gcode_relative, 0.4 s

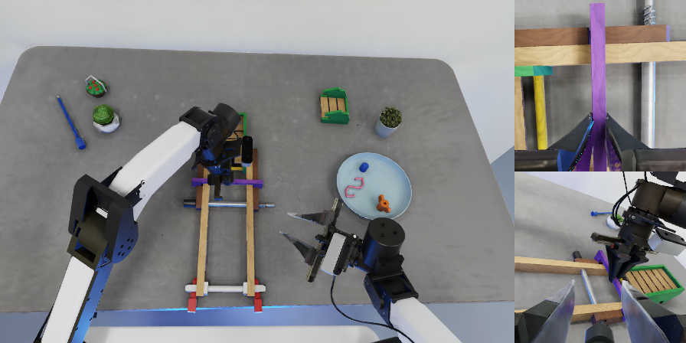R 256 -120 161, 47 85 -23, 84 -35 43, 35. L 409 10 47, -1 -25 -97, -100 1 1, 10. Camera 3 -1 842, 48 -7 -88, -1 -100 8

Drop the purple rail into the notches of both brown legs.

T1 G91 G1 X0.0 Y0.0 Z0.0 A0.0 B0.0 C0.0 S35.0
T2 G91 G1 X0.3 Y-0.5 Z-10.5 A0.0 B0.0 C0.0 S0.0
